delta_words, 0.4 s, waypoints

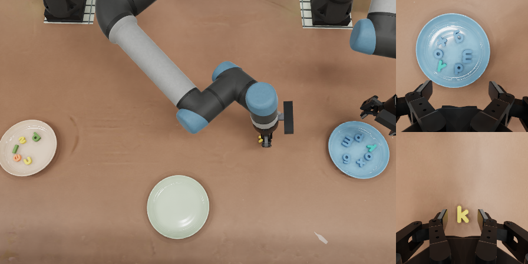R 213 992 327, 24 97 -1, -6 0 -100, 46. L 522 895 326, 1 100 1, -81 0 59, 85. Camera 1055, -1 95 32, 100 2 0

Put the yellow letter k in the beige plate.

R right 1 down 40 tipaway 0 close 1 L right 0 tipaway 0 open 1
